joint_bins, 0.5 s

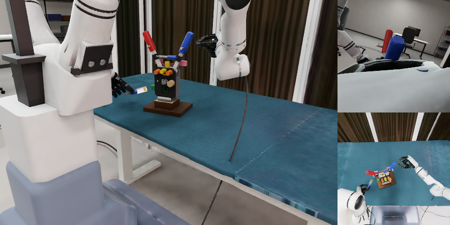R joints 60 -87 -2 -57 -80 69 80, 494 -58 285, -22 97 14, 95 18 27, 0, tips -6 103 108, -25 106 143, -24 69 86, -40 74 73, -55 78 62. L joints -103 -101 27 -107 -38 65 -69, 397 206 62, 58 -62 -53, 50 79 -36, 18, tips -13 97 117, 3 116 149, 10 72 83, 28 75 80, 45 79 71. Camera -314 -648 377, 70 63 -35, 67 -74 0

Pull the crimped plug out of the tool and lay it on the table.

128 128 128 128 128 128 128 0 128 128 128 128 128 128 128 128 128 128 128 128 128 128 128 137 104 148 168 118 134 165 0 128 128 128 128 128 128 128 128 128 128 128 128 128 128 128
